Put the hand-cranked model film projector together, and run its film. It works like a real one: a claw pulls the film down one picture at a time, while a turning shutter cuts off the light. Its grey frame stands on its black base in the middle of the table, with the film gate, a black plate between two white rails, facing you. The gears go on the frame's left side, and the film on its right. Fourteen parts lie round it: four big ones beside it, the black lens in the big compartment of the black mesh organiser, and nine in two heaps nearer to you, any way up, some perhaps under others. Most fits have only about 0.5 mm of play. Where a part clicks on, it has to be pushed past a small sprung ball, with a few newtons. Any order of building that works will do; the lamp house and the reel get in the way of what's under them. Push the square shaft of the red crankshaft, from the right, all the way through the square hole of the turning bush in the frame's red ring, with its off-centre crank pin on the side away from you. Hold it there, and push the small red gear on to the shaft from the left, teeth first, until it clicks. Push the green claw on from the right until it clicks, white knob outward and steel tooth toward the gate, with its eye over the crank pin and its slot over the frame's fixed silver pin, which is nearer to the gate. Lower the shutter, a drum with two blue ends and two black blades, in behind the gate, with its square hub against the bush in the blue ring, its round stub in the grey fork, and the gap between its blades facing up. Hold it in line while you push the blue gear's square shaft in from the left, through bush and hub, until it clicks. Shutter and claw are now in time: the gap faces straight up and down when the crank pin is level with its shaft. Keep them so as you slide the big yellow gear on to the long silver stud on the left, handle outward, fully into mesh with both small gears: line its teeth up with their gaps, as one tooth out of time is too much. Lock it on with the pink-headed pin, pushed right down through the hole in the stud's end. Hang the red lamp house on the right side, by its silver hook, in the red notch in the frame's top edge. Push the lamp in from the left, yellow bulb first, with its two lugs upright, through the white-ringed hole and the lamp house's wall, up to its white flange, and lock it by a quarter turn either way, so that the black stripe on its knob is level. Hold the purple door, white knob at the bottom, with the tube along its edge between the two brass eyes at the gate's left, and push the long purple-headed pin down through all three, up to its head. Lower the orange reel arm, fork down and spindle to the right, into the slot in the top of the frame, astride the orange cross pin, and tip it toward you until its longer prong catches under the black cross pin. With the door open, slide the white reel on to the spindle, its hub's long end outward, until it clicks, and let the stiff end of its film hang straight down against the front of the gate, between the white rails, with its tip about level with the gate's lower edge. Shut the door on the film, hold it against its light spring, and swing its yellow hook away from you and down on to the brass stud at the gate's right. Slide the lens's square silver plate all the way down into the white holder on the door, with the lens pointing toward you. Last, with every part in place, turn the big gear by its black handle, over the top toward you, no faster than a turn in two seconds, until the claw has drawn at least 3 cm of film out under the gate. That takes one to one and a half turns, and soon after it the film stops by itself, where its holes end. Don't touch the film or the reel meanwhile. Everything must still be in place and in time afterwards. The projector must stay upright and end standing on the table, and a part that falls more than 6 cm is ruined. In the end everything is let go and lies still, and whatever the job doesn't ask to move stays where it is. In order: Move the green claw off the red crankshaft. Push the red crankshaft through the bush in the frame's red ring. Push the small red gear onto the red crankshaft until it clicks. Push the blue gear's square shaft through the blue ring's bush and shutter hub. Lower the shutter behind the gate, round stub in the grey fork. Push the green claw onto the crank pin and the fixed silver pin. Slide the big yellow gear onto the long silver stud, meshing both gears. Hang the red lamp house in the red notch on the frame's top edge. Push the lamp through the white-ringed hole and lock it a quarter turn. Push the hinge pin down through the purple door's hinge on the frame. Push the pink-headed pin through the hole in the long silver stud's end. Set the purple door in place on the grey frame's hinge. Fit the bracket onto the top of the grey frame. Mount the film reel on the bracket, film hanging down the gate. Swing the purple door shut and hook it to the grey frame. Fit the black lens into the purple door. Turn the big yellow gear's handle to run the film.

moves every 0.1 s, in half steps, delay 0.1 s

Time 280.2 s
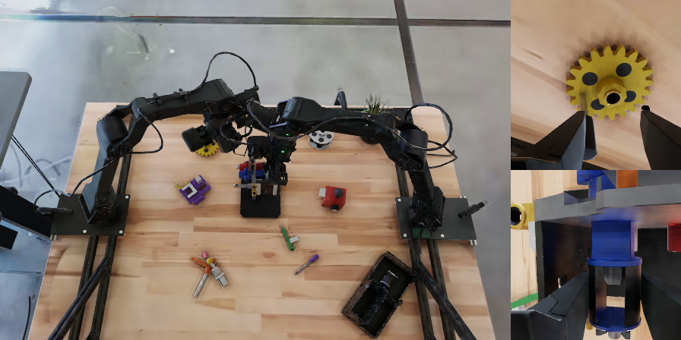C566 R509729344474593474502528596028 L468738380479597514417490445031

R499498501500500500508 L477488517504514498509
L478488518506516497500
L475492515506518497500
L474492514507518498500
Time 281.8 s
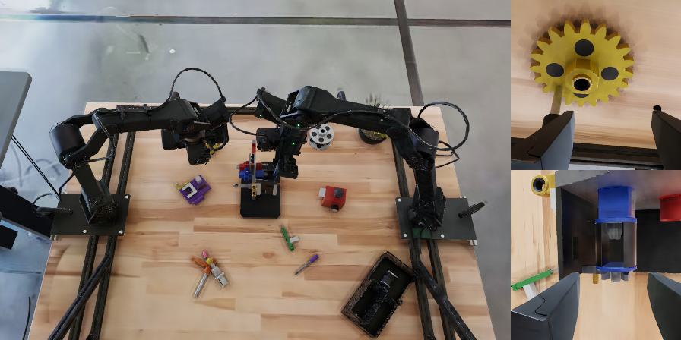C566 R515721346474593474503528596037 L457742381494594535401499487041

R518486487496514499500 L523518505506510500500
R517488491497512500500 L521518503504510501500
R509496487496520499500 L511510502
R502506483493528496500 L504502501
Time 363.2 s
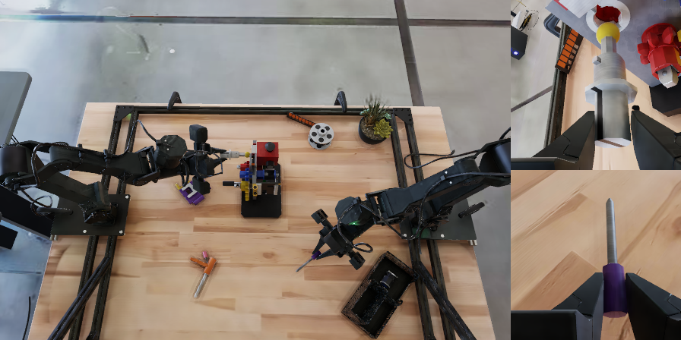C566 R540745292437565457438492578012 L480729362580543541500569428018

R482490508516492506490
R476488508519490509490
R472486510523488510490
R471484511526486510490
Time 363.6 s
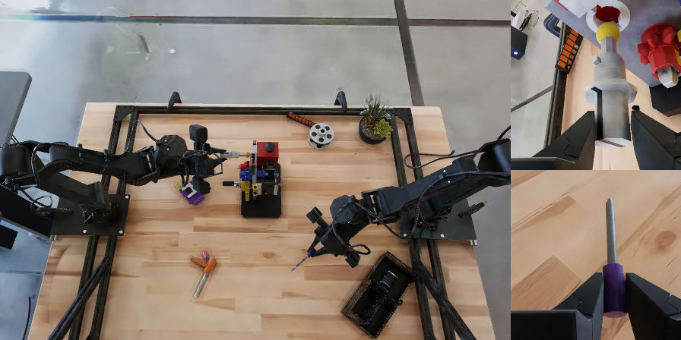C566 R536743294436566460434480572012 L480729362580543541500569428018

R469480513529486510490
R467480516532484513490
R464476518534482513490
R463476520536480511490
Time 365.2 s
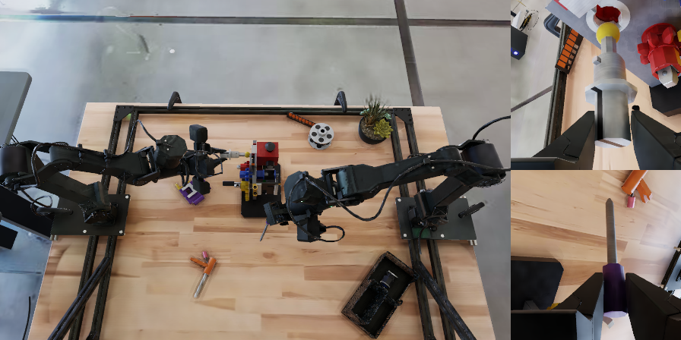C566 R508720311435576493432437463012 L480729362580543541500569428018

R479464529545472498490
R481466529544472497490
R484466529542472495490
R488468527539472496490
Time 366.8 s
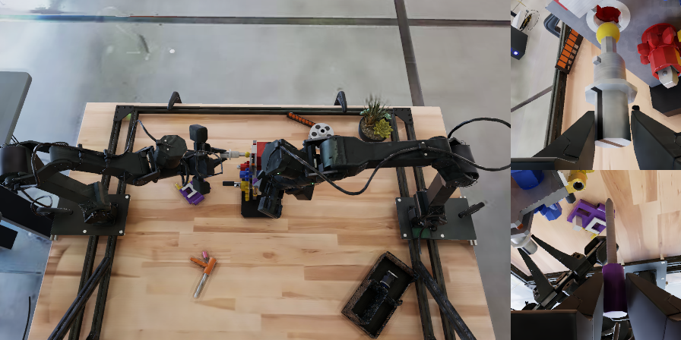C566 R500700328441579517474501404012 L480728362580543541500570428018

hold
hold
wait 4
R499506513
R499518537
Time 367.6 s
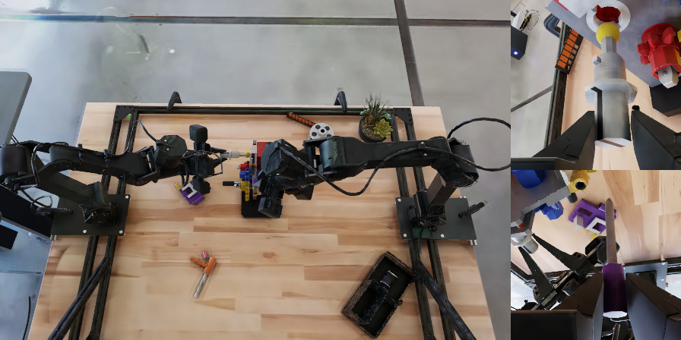C566 R500701328440578518473502404012 L480728362580543541500570428018

R500522544
R501514525
R500502506
hold
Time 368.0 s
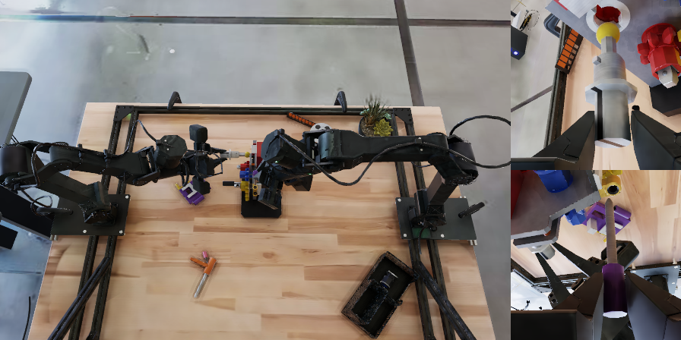C566 R500704334441578518473502404012 L480729362580543541500569428018

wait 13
L507500498
L515500498
L520500499
L518498501
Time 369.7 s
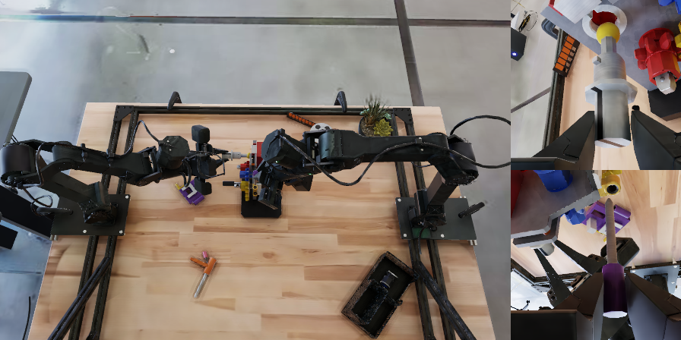C566 R500704334441578518473502404012 L482729361580544541499570428018

L521498501
L524498500
L526498502
L526498502
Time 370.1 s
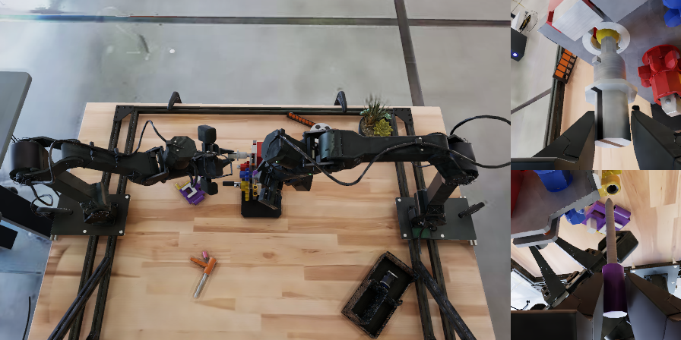C566 R500704334440578518473502404012 L487729361580544541499570428018

L525498499
L524498500
L516498501
L514498499
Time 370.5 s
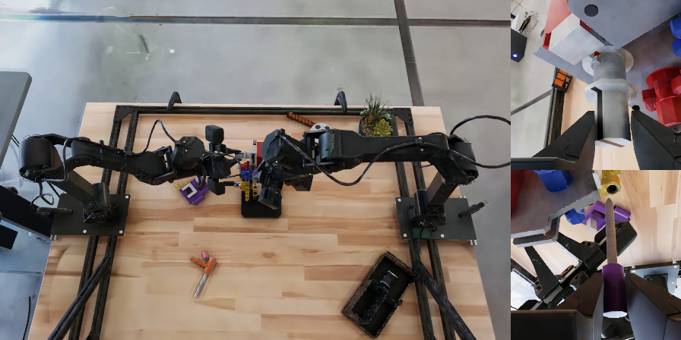C566 R500704334440578518473502404012 L491729362580543541499570428018

L514500499
L516500501
L510500501
L507500501
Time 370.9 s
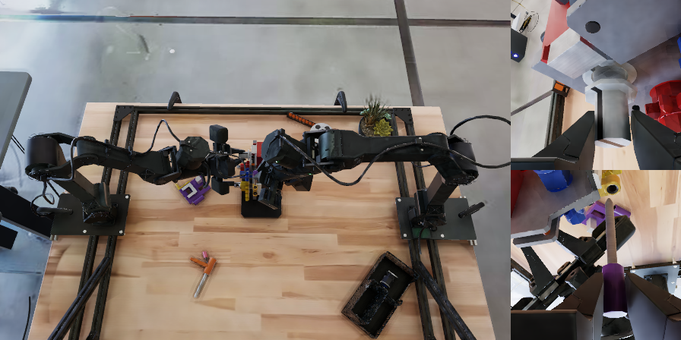C566 R500704334440578518473502404012 L494728362580543541499570429018

L508500500
L511498500
L511500500
L511500500
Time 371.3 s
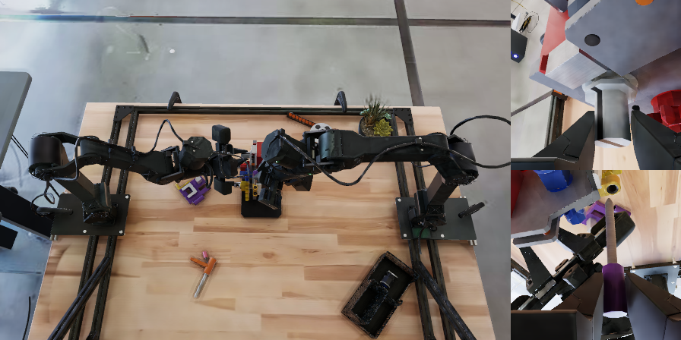C566 R500704334440578518473502404012 L495728362580543541499570429018

L506500500
hold
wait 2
L501500501484500499490
L503500500469502498490
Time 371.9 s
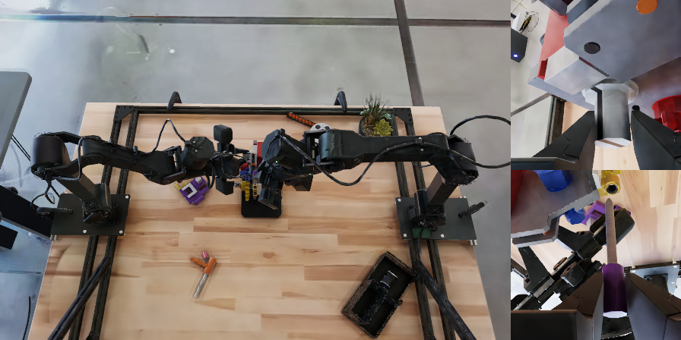C566 R500704334440578518473502404012 L496728362580544541499569428018

L501500499460504499490
L501500499459504500490
L503500497459504500490
L501500499459502500490
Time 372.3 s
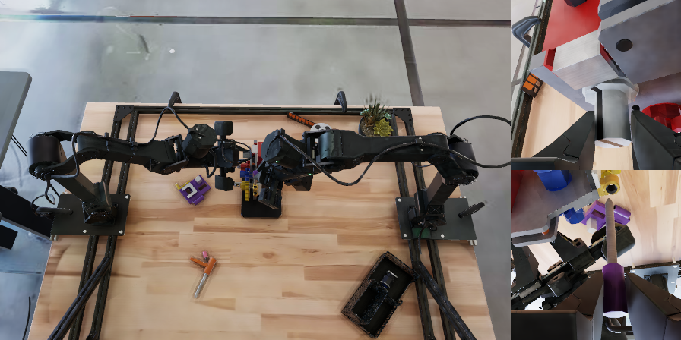C566 R500704334440578518473502404012 L496729362580553528499548412018

L500502497460502502490
L500500497460504502490
L501500496459504500490
L500500497459502500490
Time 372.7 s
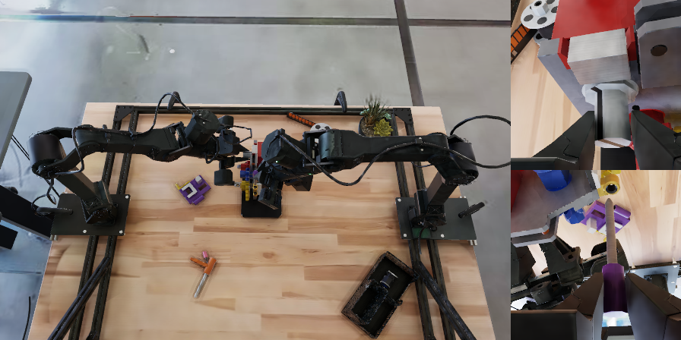C566 R500704334440578518473502404012 L496729361580559510499517402018

L500500497460502502490
L500500497460504502490
L500500497459504500490
L501502496459504500490
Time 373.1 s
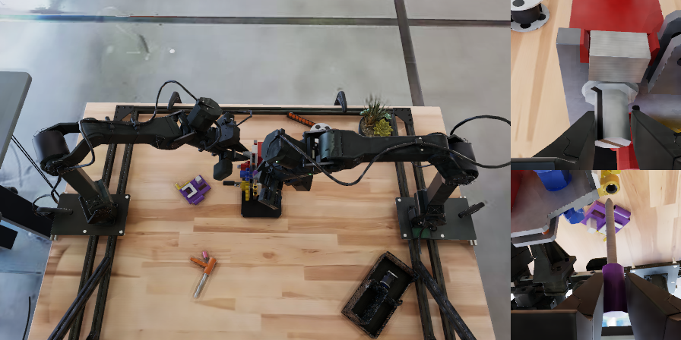C566 R500704334440578518473502404012 L496729361580560492499489401018

L501502496459502500490
L500500494459502500490
L498500496459504500490
L500500497460504502490
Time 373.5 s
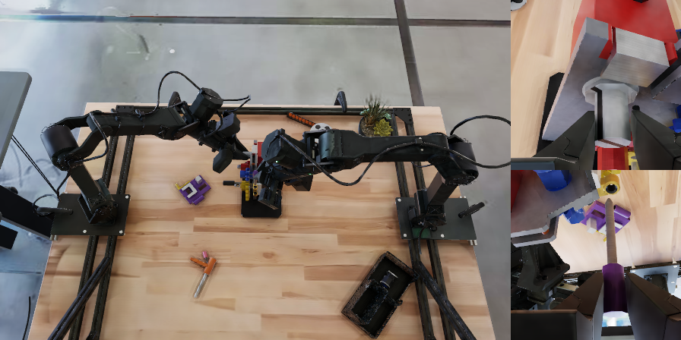C566 R500704334440578518473502404012 L496729361580556478499464407018

L501500496460504502490
L500500494459502500490
L498500496459502500490
L500498497459504500490
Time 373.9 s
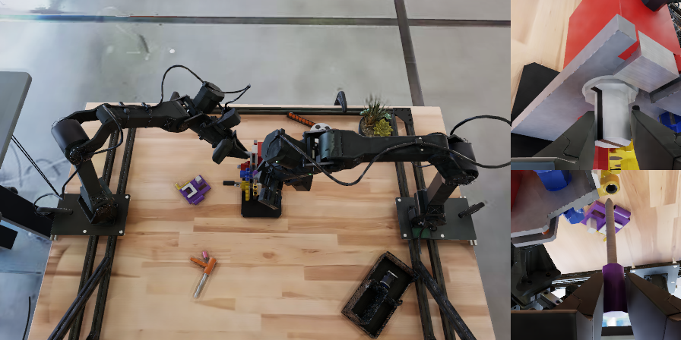C566 R500704334440578518473502404012 L496728360580547461500437423018

L500498497476502500490
L500500497492500500490
hold
hold
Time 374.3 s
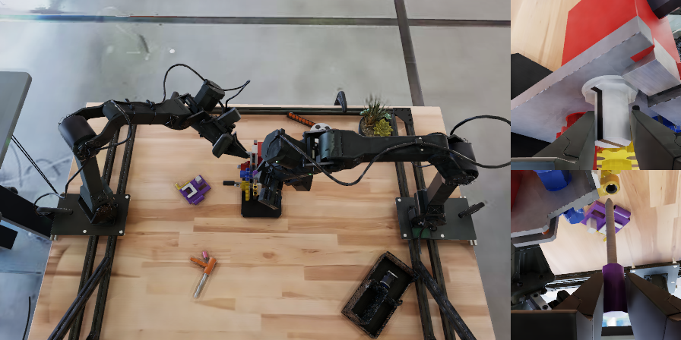C566 R500704334440578518473502404012 L496728360580542456499428430018

hold
L500500497500502500514
L501500499500500500510
L501500499500500500508
hold
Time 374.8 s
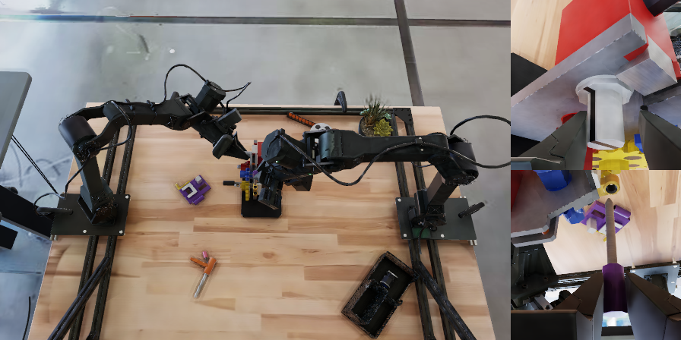C566 R500704334440578518473502404012 L497728359579542455498429430027

L497500503
hold
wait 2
L492496506
L481490512
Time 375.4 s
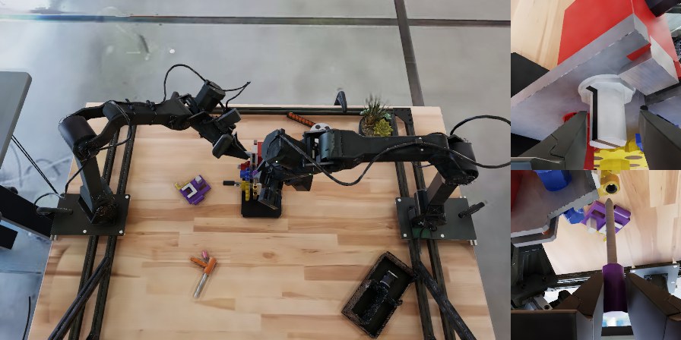C566 R500704334440578518473502404012 L496728360579542456499428430027

L467488516503502500500
L460488514506504503500
L452506496516512504500
L448520482524518503500
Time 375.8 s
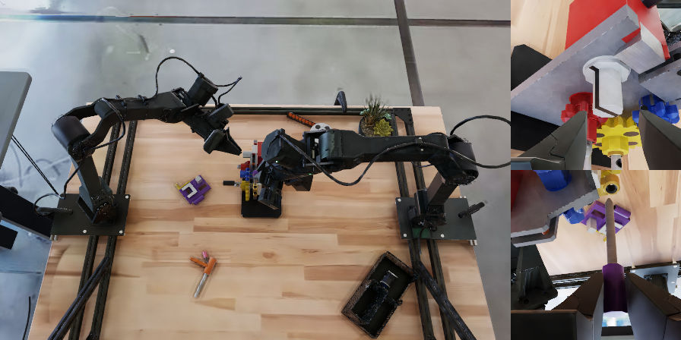C566 R500704334440578518473502404012 L488726362577545455497431428027

L449528467527524503500
L454526461528528504500
L465526449527530503500
L475524444526528502500
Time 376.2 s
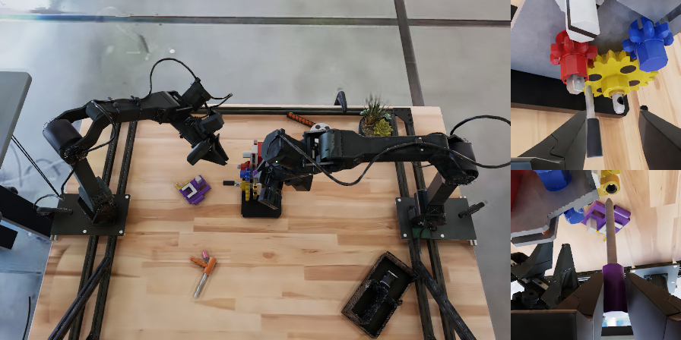C566 R500704334440578518473502404012 L479731354567555450482446418027

L487522437523528502500
L493522434523528502500
L496522431523530502500
L496524428523528502500
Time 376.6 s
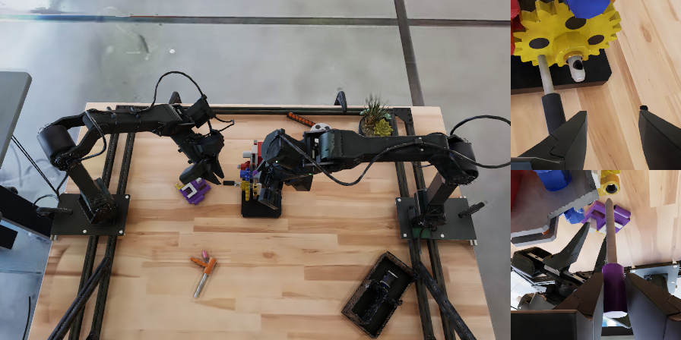C566 R500704334440578518473502404012 L477735342557562447468457416027

L498512458516518501500
L494514456514518499500
L492516447518522498500
L487522431523530499500
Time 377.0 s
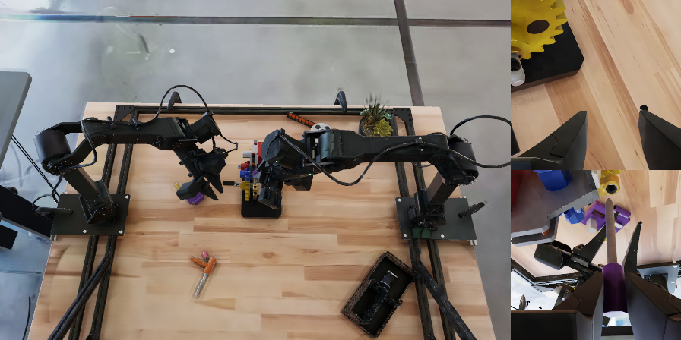C566 R500704334440578518473502404012 L475738331549569446455467417027

L486520435524530498500
L483518438522530496500
L479520440522530496500
L479518443524528495500
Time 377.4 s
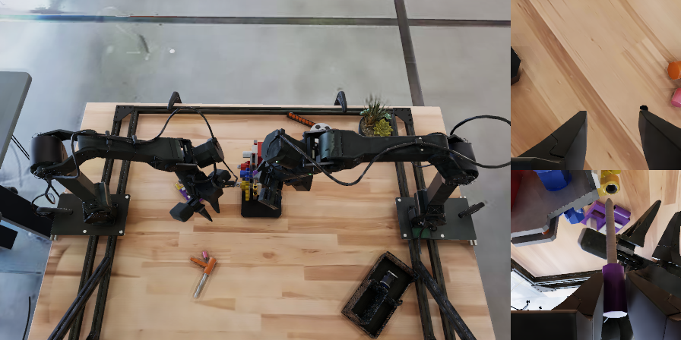C566 R500704334440578518473502404012 L471743317537577449435482426027

L478518447522528493500
L486512468513518495500
L486510474511516497500
L486508471513516495500
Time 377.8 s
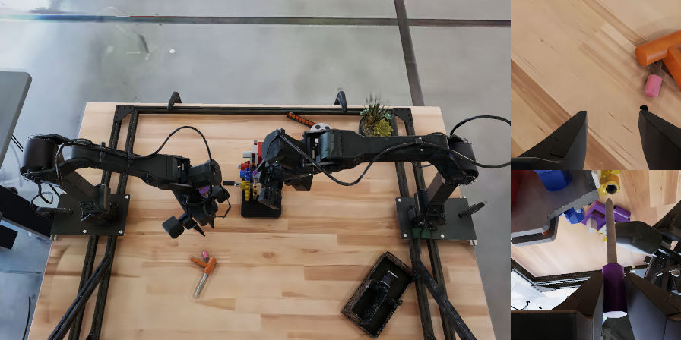C566 R500704334440578518473502404012 L468746309532582452424492435027

L483510468513518495500
L489506482508510497500
L492504488507508498500
L491504486507510498500
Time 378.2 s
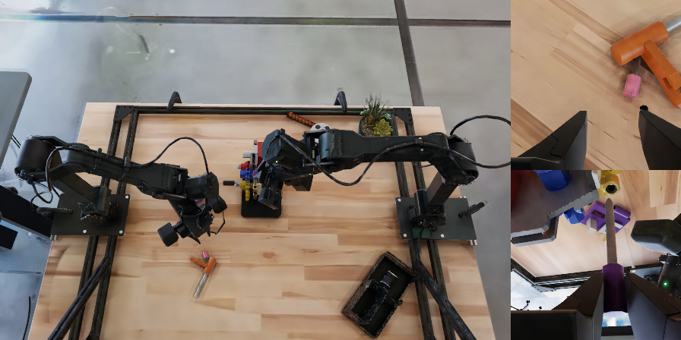C566 R500704334440578518473502404012 L465747305530584455418498442027

L491504486506510497500
L491504489506508497500
L494504492504506498500
L494504492504504498500
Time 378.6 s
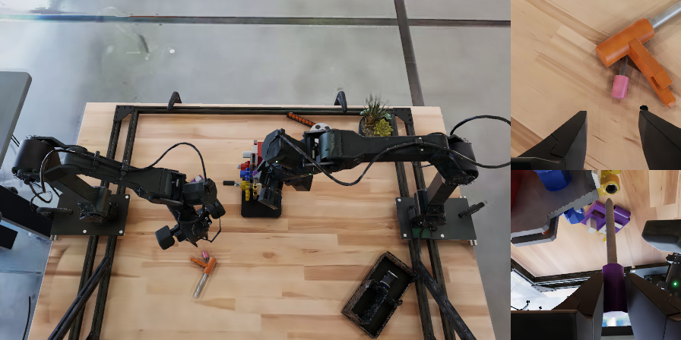C566 R500704334440578518473502404012 L464748303528585456415501448027

L494502492504504498500
L494502492504506498500
L495502493504506498500
L498502496
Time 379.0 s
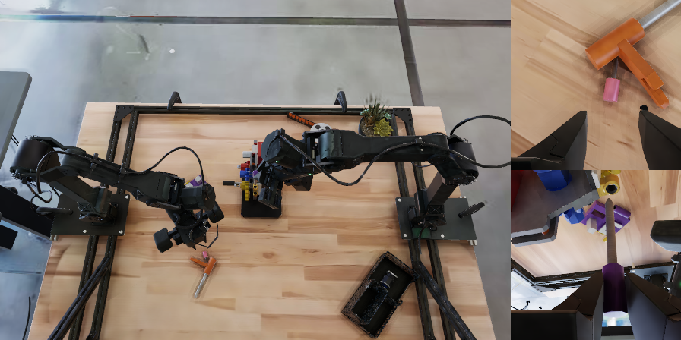C566 R500704334440578518473502404012 L463748301528586458413504451027

hold
hold
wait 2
L501506501494510503500
L504512501490522507500
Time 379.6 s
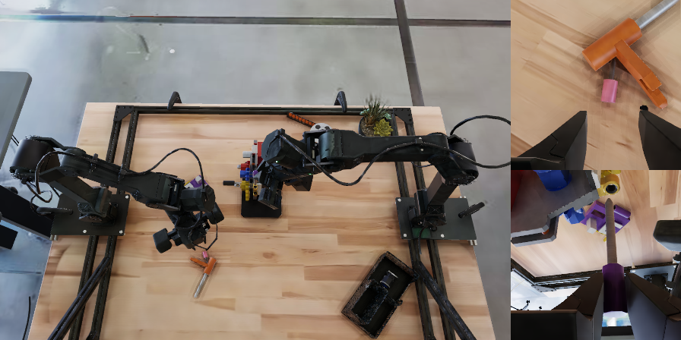C566 R500704334440578518473502404012 L463749301527586458412504452027

L507522493492522506500
L509524487493514502500
L508524488496506502500
L504518490
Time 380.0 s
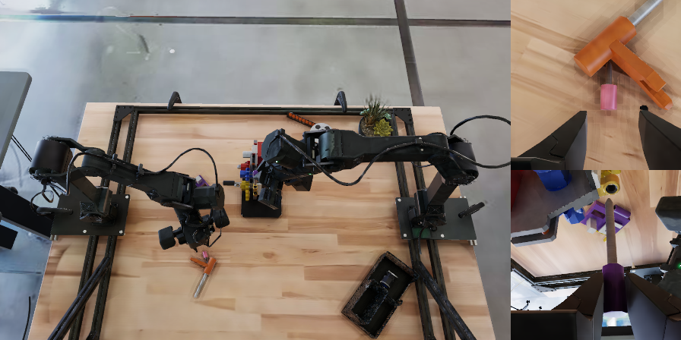C566 R500704334440578518473502404012 L464753300519584450407499463027

L504516490
L502512491
L501508496
L501508496
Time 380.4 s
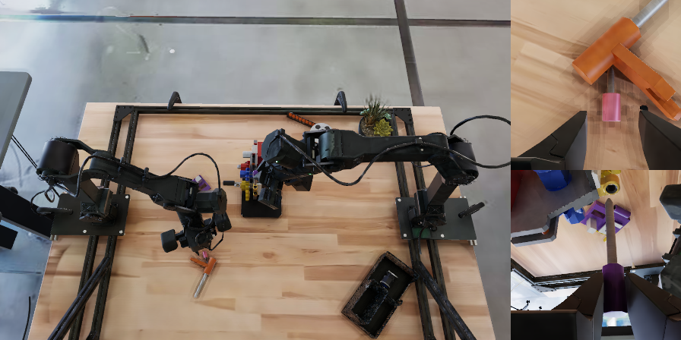C566 R500704334440578518473502404012 L464755298518584449407499464027

L501508496
L503508494
L501508493
L500510494
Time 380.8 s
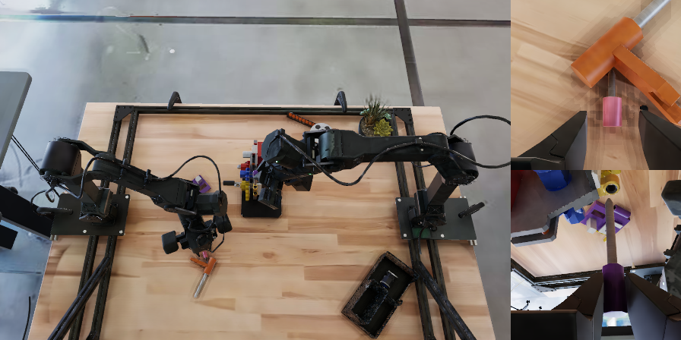C566 R500704334440578518473502404012 L465757297518584449407499464027

L500506497
hold
hold
hold
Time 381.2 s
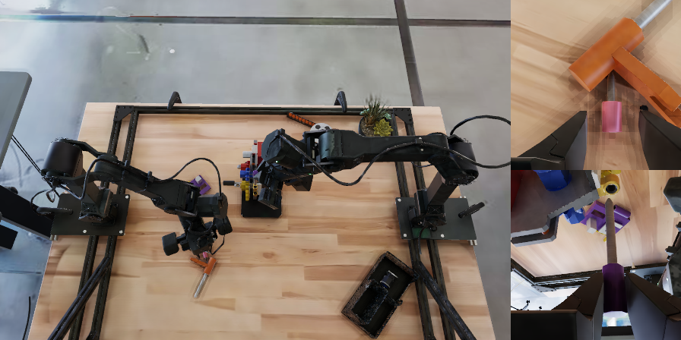C566 R500704334440578518473502404012 L465758296518584449407499464027

hold
L500500500499500501473
L500500500499500501473
L501498501500500500484
L500500500500500500491
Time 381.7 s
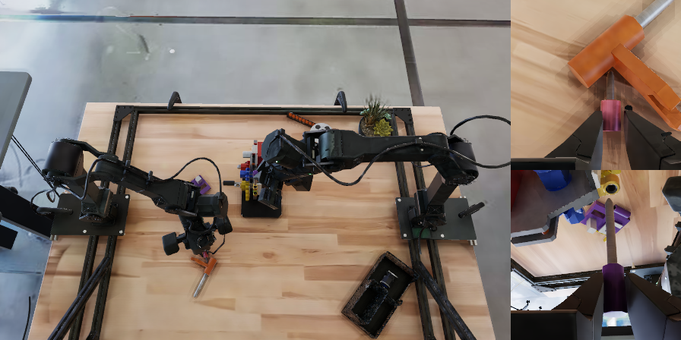C566 R500704334440578518473502404012 L465758297518584449407498464010

L500500500500500500491
L500500500500500500491
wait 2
L500488500
L499476499
L497442500
L497416500
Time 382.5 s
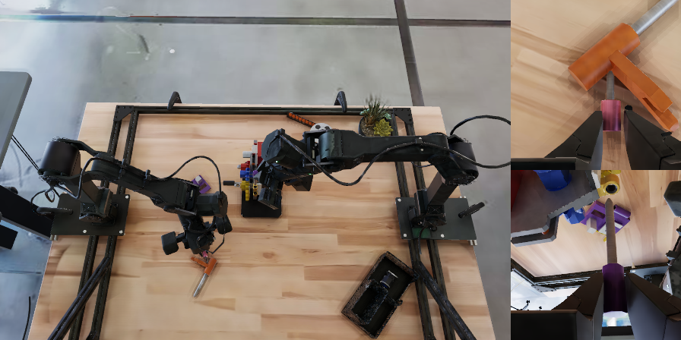C566 R500704334440578518473502404012 L465754297518584449407498464010

L500442500
L497482500
hold
hold
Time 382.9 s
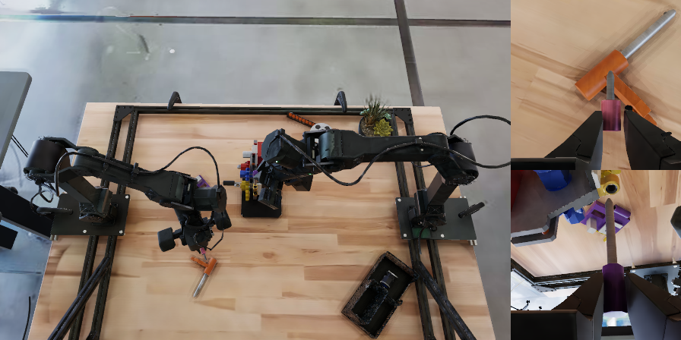C566 R500704334440578518473502404012 L465745296518584449407498464010

hold
L499500504503502497491
L501498514511508488491
L503496527525514479491
L503494538538522470491
